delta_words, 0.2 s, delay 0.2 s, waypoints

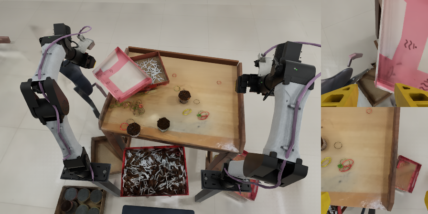R 348 570 431, 4 87 49, 100 0 -9, 94. L -352 681 673, 23 85 47, 90 0 -43, 35. Camera 881, 0 85 52, 100 0 0

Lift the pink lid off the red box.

L right 13 away 39 tipaway 5 cw 6 tipright 1 close 1
